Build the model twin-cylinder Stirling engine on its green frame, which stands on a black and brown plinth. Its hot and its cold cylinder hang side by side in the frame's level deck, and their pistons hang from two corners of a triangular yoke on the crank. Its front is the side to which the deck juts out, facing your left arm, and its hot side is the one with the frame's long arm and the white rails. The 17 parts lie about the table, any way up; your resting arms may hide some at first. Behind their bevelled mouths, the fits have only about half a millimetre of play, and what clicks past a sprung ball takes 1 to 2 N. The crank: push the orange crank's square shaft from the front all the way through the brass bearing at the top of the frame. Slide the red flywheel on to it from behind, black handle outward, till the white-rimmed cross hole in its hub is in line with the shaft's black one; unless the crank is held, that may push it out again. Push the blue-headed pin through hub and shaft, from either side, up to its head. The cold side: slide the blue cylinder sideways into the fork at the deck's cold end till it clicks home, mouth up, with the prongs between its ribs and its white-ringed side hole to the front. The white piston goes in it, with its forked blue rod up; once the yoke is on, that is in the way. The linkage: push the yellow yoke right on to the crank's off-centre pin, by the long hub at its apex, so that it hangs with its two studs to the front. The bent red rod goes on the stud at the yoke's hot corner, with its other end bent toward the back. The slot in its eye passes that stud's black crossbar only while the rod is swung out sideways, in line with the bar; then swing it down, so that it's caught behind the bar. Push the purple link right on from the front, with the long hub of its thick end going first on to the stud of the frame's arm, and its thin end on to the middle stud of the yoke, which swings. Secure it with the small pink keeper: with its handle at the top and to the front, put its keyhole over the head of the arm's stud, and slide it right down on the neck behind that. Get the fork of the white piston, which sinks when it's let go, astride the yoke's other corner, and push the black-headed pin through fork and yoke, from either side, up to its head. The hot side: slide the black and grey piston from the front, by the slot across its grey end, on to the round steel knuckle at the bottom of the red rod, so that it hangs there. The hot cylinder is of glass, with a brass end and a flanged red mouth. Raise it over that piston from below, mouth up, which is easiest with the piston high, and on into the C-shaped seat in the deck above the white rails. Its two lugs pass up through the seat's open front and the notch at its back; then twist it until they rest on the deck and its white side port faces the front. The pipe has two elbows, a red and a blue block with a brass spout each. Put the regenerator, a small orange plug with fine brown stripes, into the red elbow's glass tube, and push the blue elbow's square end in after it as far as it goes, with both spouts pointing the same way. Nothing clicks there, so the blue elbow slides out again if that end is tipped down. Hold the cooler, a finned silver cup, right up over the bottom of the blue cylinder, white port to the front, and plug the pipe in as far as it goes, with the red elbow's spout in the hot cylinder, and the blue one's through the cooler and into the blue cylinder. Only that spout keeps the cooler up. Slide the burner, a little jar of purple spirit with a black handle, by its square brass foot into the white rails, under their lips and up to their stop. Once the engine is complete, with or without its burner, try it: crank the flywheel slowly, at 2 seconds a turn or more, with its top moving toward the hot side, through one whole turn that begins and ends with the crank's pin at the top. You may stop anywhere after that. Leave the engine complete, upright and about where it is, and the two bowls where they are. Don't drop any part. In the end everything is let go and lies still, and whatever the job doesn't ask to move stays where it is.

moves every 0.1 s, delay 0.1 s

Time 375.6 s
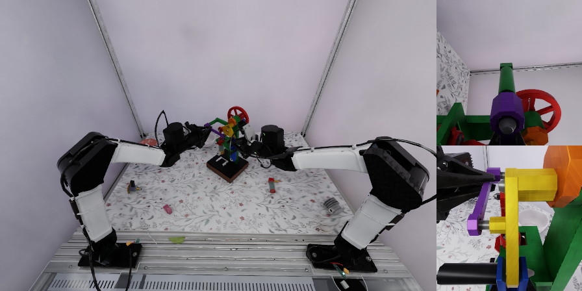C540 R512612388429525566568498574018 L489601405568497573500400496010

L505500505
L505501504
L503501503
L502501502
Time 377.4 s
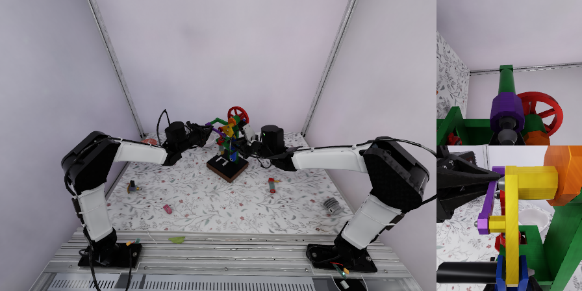C540 R512612388429526566568498574036 L491601407569497573500400496010

R505496495 L498500501500500500540
R509494491 L495501498500500500533
R512495488 L493502495500500500508
R519499481 L488502491500500500505
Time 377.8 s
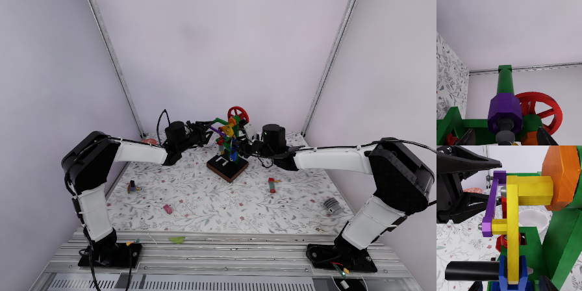C540 R513609387429525566568498574046 L491601407569496573500400495054

R524502477 L485503486
R519505482 L479504478500501502500
R512506490 L475496472501502503500
R505511499 L474494469503507508500
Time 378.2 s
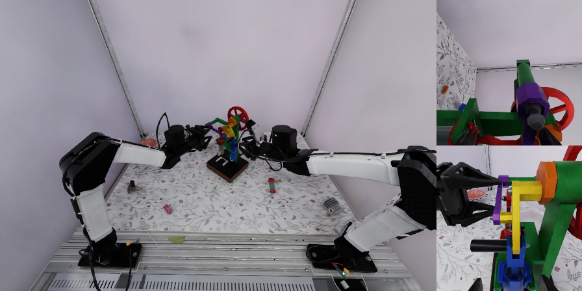C540 R519605380429523566568497574046 L489606403570501572503400499056

R503518501497500498500 L473498469503510513500
R503518501497500498500 L474511470501513519500
R503515501 L476524469499514523500
R501510502 L478531466498515525495
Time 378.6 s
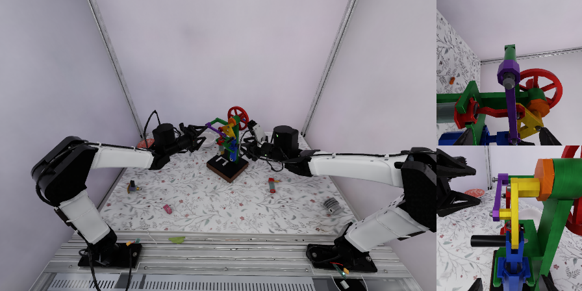C540 R520607380429525566568498574046 L483603396575505566512401494056

R499505502 L478534464497516526495
R499502501 L477535463497516526495
L477534463496516526500
R500497500 L476535462496516526500
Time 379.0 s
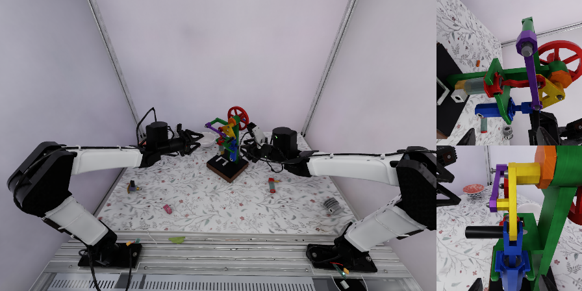C540 R520610380429527565568498574046 L479608388581522555532406491051

R500497500 L476534462496516526500
R500497500 L476530463497516526500
R500497500 L476525464498517525500
R500497500 L476521464499517524495
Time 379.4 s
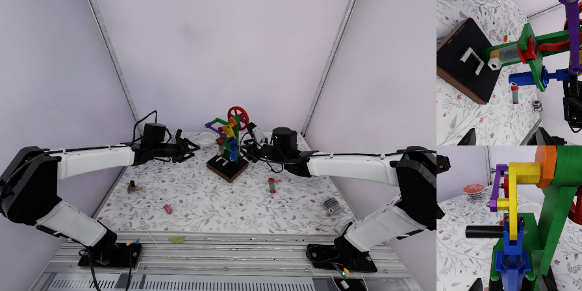C540 R520610380429526565567498574046 L474617379580544541553416487051

R500498500 L476522462498517524495
L475523461498517524495
L474523461498517524500
L473522461498516524500
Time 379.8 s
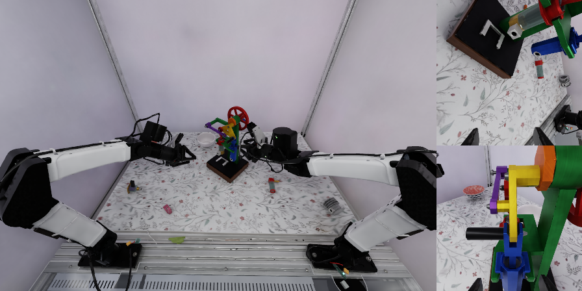C540 R520609380429526566567498574046 L469622371574561528567429478045

L473522462498516525500
L472521463499515525500
L472521462499515525500
L472523461498516526495
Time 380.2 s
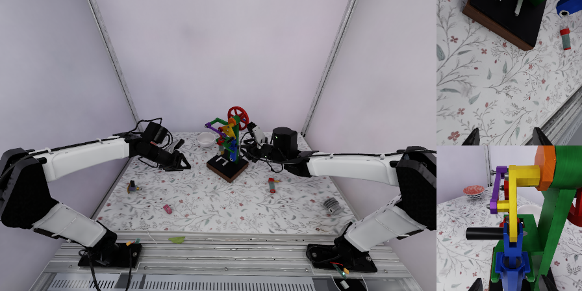C540 R520609380429526566567498574046 L464628363563576517576444467044

L471522462498515526495
L471520463499515526495
L470521464499515526500
L469521464499515527500
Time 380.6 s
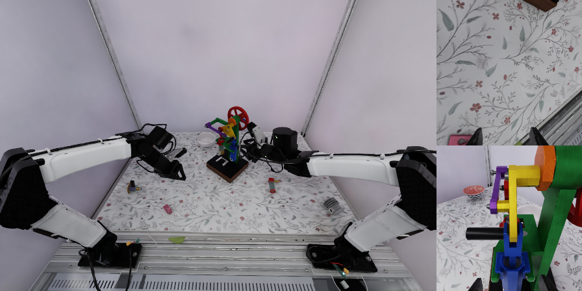C540 R520609380429526566567498574046 L459633354547588508581461455039

L467521465499514527500
L468520466498513526500
L468519469498511524500
L469518472497509522500
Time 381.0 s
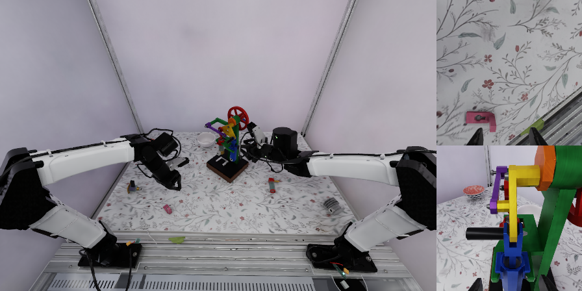C540 R520609380429526566567498574046 L455638346528596504579479442038

L473516477497506517500
L474516478496505516495
L475517479496504515495
L475517478496504514500
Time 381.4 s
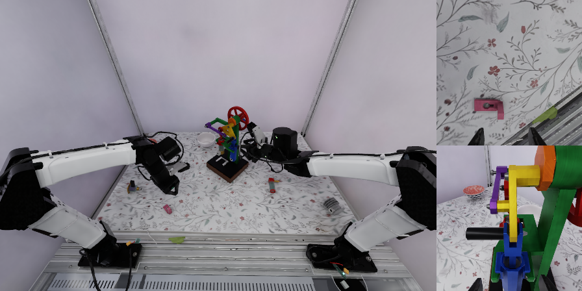C540 R520609380429526566567498574046 L452639343518598503576488436035

L476517479495503514500
L476516479495503514500
L477515480495503514500
L477515480495503514500
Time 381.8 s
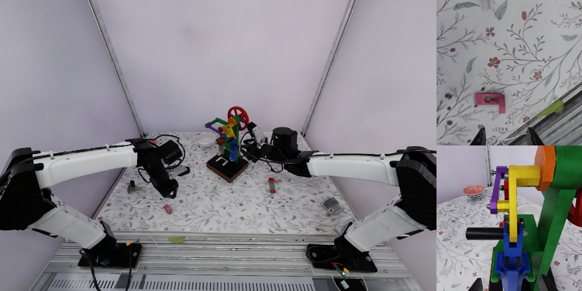C540 R520609380429526566567498574046 L451641340512599503574493433034

L477515482495502512500
L478513484495500510500
L479512486495500509500
L481510487496499508500
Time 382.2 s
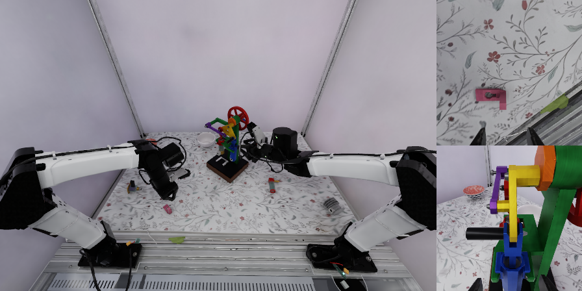C540 R520609380429526566567498574046 L450642338508600502572495431034

L481510487496499508500
L481510487496499508500
L484508488496499507500
L490504492498499504500
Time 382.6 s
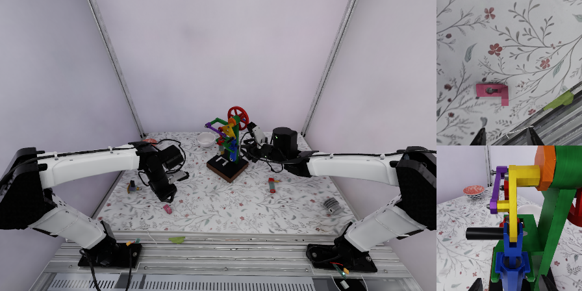C540 R520609380429526566567498574046 L448644337504600500572497431034

L495500496
L498499498
hold
L501498501
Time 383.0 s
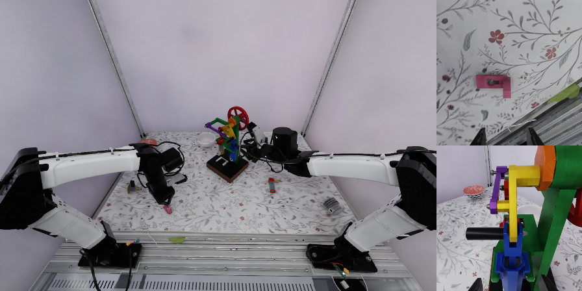C540 R520609380429526566567498574046 L445645335501600498572498431034

hold
hold
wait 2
L500514501
L500525501499500500500
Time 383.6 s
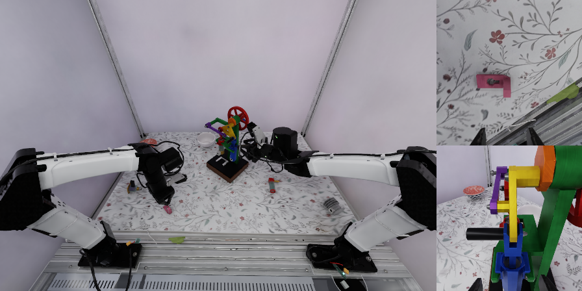C540 R520609380429526566567498574046 L445645335501600498573498431034

L500532501
L504524505
L506523507
L506521507
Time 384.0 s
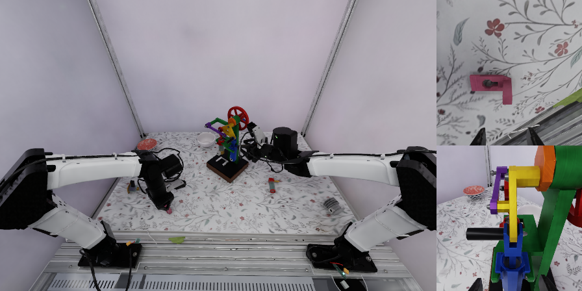C540 R520609380429526566567498574046 L444652333499600497573498431034

L505521506
L504519506
L505516506
L505514505
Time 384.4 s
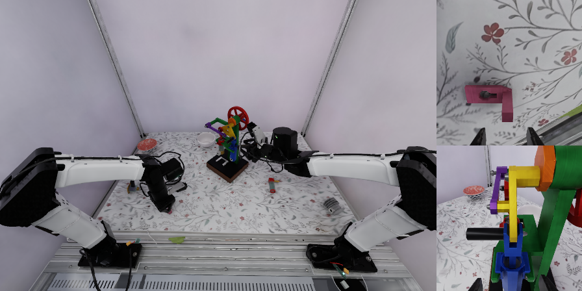C540 R520609380429526566567498574046 L444657334500600497573498431034

L504514504
L503514504
L503514503
L503511503
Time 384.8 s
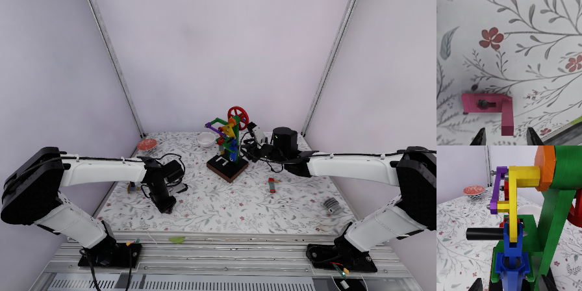C540 R520609380429526566567498574046 L444660334501600498573498431034

L503508503
L503506503
L502505502
L502506502
